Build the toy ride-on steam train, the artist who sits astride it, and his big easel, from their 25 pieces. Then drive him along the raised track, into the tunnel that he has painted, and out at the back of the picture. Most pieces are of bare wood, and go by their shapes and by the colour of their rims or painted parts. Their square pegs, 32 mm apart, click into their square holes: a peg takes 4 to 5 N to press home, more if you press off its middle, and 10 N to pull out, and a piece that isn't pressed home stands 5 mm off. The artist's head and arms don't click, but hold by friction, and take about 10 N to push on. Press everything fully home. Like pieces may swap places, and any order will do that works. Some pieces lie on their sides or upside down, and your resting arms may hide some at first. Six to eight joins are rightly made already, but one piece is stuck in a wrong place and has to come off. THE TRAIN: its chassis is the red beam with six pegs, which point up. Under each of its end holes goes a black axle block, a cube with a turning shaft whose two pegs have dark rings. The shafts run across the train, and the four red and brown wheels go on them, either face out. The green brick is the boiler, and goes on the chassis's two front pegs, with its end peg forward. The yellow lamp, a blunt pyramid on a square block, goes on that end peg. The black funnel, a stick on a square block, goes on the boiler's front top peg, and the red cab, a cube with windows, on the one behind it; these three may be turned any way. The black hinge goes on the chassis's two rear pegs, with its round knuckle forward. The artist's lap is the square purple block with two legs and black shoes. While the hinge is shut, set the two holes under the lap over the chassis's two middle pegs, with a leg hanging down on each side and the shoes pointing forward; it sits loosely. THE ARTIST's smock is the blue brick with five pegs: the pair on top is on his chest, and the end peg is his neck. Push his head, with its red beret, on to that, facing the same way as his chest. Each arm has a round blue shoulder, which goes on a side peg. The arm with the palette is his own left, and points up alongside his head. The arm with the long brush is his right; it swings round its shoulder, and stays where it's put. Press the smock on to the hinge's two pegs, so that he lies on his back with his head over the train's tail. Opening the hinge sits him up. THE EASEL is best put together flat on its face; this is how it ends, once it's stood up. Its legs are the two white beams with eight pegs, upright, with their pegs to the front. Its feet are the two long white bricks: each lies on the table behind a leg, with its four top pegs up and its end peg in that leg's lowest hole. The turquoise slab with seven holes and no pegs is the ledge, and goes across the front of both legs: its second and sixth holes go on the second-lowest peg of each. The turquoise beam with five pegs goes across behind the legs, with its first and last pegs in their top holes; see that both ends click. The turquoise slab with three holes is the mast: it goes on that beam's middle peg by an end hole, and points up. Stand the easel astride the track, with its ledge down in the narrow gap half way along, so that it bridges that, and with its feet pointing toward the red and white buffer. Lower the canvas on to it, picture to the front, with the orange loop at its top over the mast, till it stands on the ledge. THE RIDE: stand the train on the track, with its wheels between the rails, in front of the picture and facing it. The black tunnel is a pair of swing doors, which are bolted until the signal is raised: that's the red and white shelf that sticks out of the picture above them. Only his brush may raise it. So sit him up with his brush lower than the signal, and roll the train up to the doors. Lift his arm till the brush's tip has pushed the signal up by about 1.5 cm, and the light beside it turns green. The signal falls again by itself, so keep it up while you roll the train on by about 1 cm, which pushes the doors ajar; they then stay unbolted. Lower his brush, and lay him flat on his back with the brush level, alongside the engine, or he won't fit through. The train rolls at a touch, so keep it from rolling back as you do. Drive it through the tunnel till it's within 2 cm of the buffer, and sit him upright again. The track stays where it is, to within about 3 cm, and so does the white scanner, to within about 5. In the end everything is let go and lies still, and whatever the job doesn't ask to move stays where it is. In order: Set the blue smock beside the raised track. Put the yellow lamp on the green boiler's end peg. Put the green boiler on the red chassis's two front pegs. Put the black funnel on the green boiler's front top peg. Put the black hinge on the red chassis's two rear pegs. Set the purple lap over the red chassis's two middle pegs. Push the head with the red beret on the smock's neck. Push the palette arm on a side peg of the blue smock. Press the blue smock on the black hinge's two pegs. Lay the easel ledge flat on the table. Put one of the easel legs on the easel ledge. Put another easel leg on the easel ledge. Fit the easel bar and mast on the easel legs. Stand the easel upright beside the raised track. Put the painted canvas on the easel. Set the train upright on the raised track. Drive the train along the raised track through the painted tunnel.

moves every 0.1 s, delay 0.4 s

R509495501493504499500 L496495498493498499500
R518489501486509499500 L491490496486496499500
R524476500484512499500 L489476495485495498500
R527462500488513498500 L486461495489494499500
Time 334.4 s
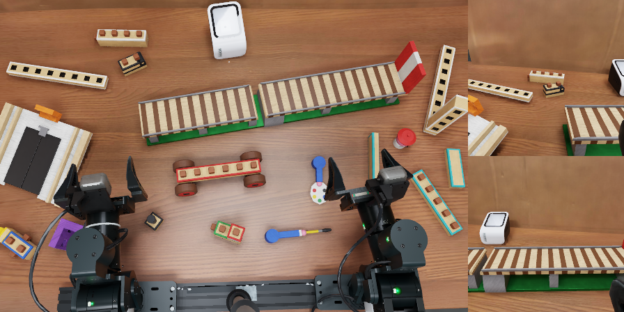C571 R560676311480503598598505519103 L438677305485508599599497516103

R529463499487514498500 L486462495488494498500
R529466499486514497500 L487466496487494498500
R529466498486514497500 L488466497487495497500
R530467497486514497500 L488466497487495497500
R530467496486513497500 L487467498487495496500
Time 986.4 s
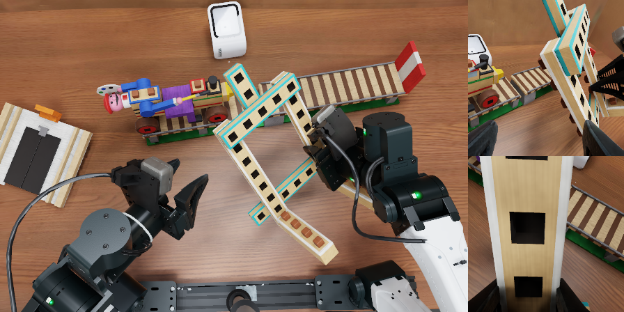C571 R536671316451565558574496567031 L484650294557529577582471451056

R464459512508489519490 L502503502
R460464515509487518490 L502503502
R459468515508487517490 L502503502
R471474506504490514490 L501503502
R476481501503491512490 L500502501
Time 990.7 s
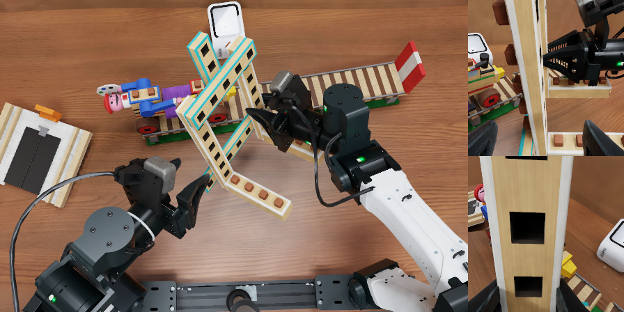C571 R509665331421532552556504583031 L484651295556530577582472451056

R496472495502497508490
R497476496502498506490
R498479498502499505490
R499481498502499504490
R499481498502499504490
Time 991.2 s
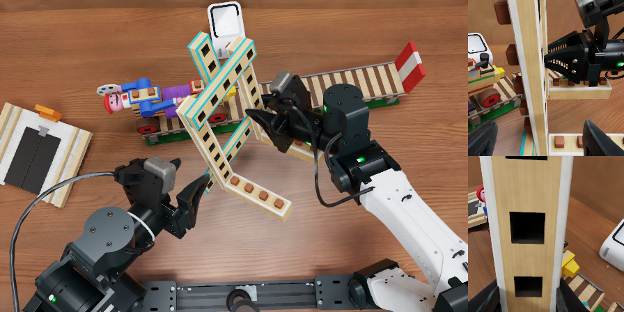C571 R509665331420532551555505584031 L484651295556530577582472451056

R499481498502499504490
R498480498503499504490
R499480499503499504490
R499480499503499504490
R499481499503499504490
R498480499503499504490
R498481498502499504490
R499480499503499504490
R499480499503499504490
R498480498503499504490
R499480499503499504490
R499480499503499504490
R498481498503499504490
R499481499503499504490
R499480499503499504490
R498481498503499504490
R498480498503499504490
R499481498502499504490
R499481499503499504490
R498480499503499504490
R499481498502499504490
R499480499503499504490
R499480499503499504490
R498480498503499504490
R498477498503499505490
R498474498503499506490
R498472498504499506490
R498469498504498507490
R498472498504498506490
R498475498504499505490
R499478499503499505490
R499481499503499504490
R499481499503499504490
R499480499503499504490
R499481499503499504490
R499480499503499504490
R499480499503499504490
R499480499503499504490
R499480499503499504490
R499480499503499504490
R499481499503499504490
R499481499503499504490
R499482500503499503490
R499483500503500503490
R499483500503500503490
R499484501503500503490
R500484501504500502490
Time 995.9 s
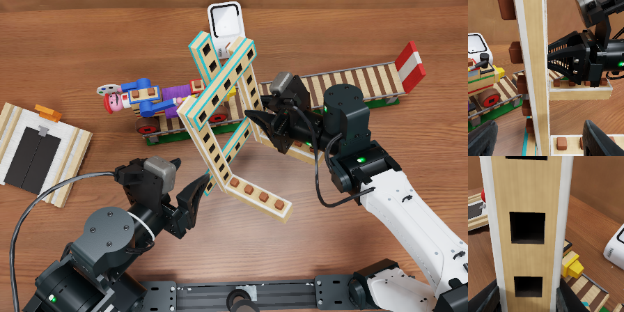C571 R508664330419531549554507584031 L484651295556530577582472451056

R500484501504500502490
R500484501504500502490
R500484501504500502490
R500484501504500502490
R500484501504500502490
R499486501503500502490
R499491501
R500496501
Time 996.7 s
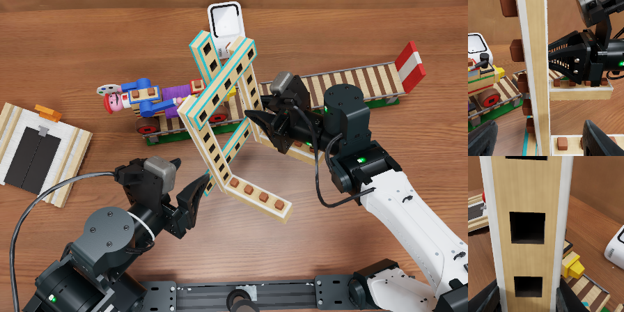C571 R508664330419531550554507584031 L484651295556530577582472451056

hold
hold
L505505506
L509510512499500500500
L512514516
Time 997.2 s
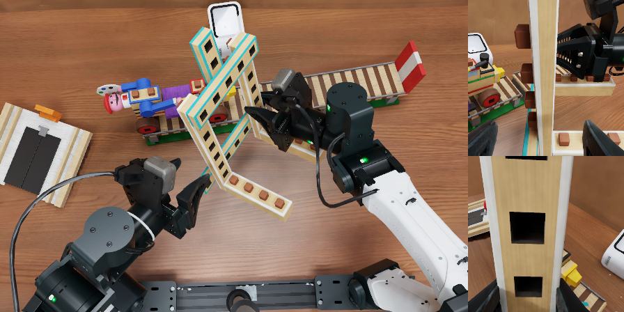C571 R508660330418528550554506584031 L484651295556530577582472451056

L511513515
L509508512
L505504507
L504503506
L504503506
L505503507
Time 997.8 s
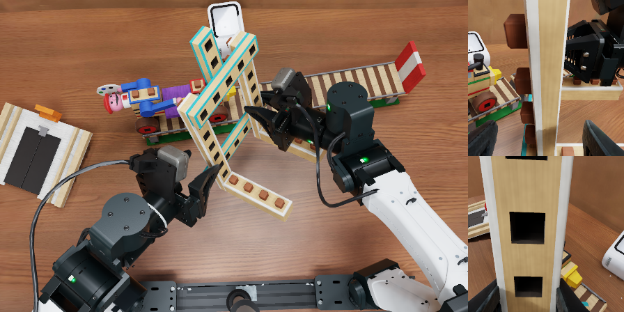C571 R508660330418528550554506584031 L488654300556530577583472451056

L505504506
L504503506
L504503506
L503502504
L501502502
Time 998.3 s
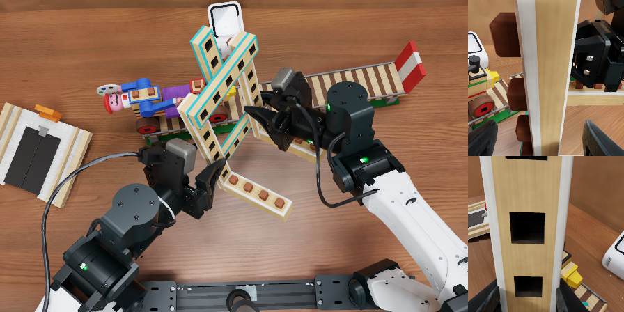C571 R508660330418528550554506584031 L491655303556531577583471451056

hold
hold
L499500500501500499460
L499500500501500499460
L499500500500500500464
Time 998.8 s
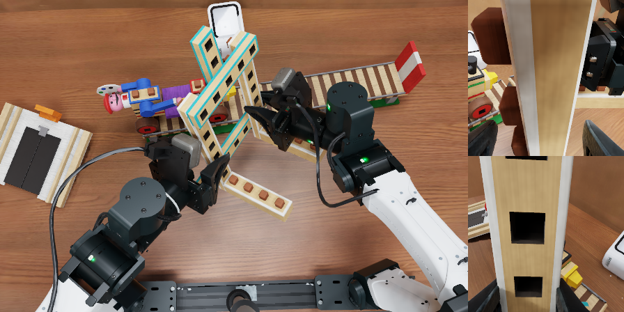C571 R508660330418528550554506584031 L492656305556531577583471451056

L499500500500500500474
L499500500500500500474
L499499500500500500474
hold
hold
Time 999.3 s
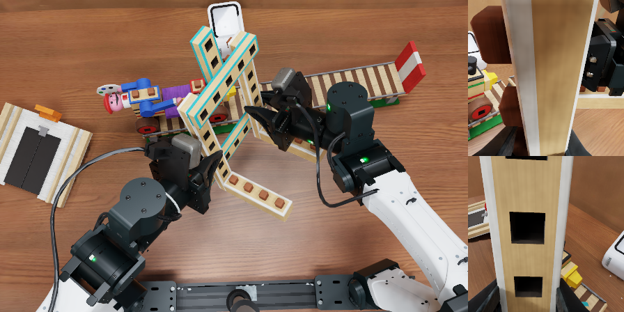C571 R508660330418528550554506584031 L492656305556531577583471451027

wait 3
R500501500500500500528
R500501500500500500528
R500502500500500500523
R502511498 L501491500503500497490
R502515498498501497500 L501483500504500496490
R503515499498501497500 L500484500504500496490
R503515499498501497500 L500485501504500496490
R503515499498501496500 L500485500504500496490
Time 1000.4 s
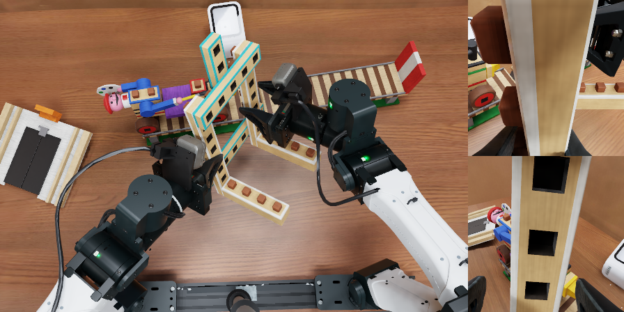C571 R507656330417524550553506585058 L492662305555537575584473452027

R503516499498501496500 L500485500504500496490
R503515499498501496500 L500485500504500496490
R503516499498501496500 L500485500504500496490
R503516499498501496500 L500485500504500496490
R503516499498501496500 L500485500504500496490
R503516499498501496500 L500487500503500497490
R503516499498501496500 L500490500502500498490
R503516499498501496500 L501493500
R503514499499501497500 L501493500
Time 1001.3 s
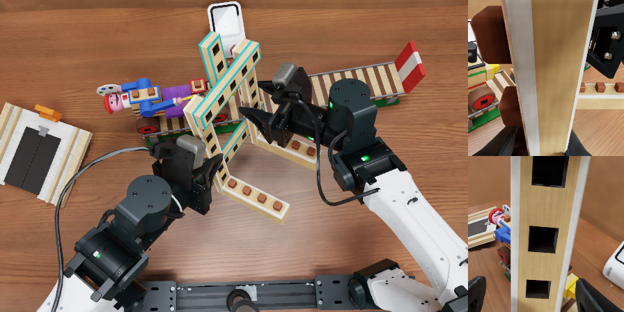C571 R507656330417524550552506585058 L492660305555535576583473452027

R503513500499501497500 L501493500
R503513500498502498500 L501493501
R503513499498502498500 L500493501
R503513499498502498500 L500493501
R503513500498501498500 L501493500
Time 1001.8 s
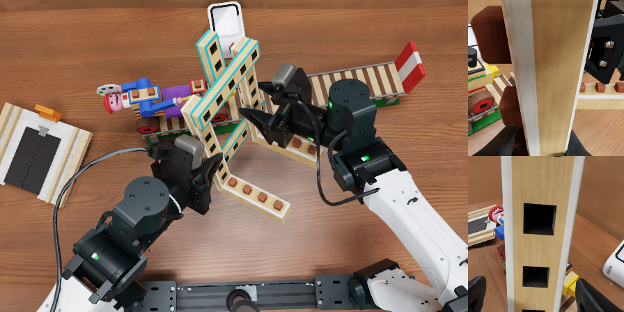C571 R507657330417525550552506585058 L492659305555534576583473452027

R503513499498501498500 L501493500
R502513499498501498500 L501493501
R502513499498501498500 L500493501
R502513499498501498500 L500493501
R503513499498501498500 L501493500
R503513499498501498500 L501493500
R502513499498501498500 L501493500
R502513499498501498500 L500493501
R502513499498501498500 L500493501
R510509494498501498500 L500493501
R518506489498501498500 L501493500
R524502485 L501493500
R524501482 L500493501
R526497488498502498500 L504491515502494500490
R529493495497506498500 L509488529503489502490
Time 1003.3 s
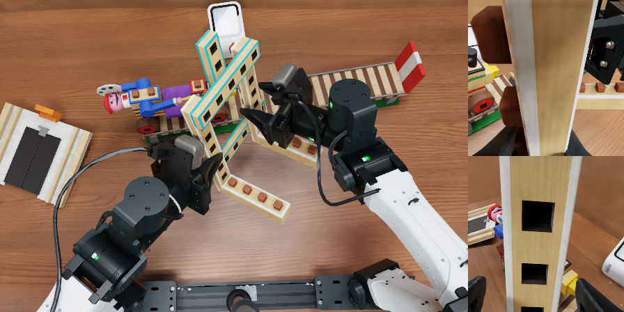C571 R510656330418526551554506584058 L492659305555534576583473452027

R527488501498507498500 L509488534503487503490
R527477502501508499500 L509489537504484503490
R529471501502508500500 L510486538505482503490
R527474499502508500500 L509486535505482502490
R527474496501508500500 L509490534505481503490
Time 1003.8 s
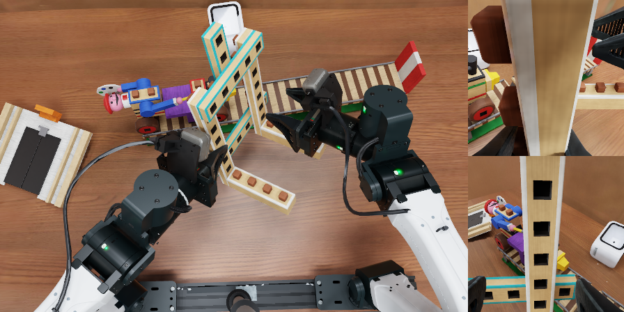C571 R522653326422529555560508580058 L495659311551534579586475456027

R529475493500509499500 L510493534506479503490
R527476494501509499500 L510493532506481502490
R526474491502509499500 L510498529506480503490
R527476487500510499500 L511500527506479503490
R525479488500509499500 L512499523506480502490
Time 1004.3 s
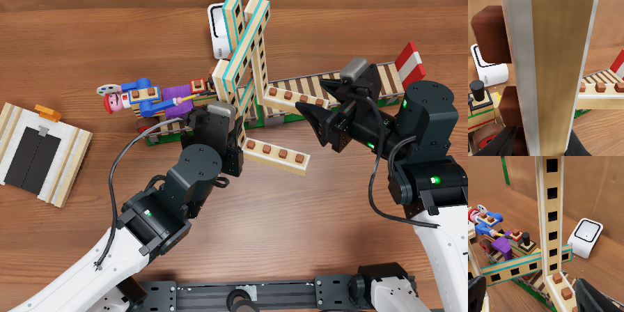C571 R534642325430531565570510570058 L502659324534532588594483470027

R515485493502505499500 L514506521507478503490
R506495498 L516510521508476503490
R501502501 L510507515507480502490
R501503501 L507513509506480503490
R501504501 L506511506507480502490
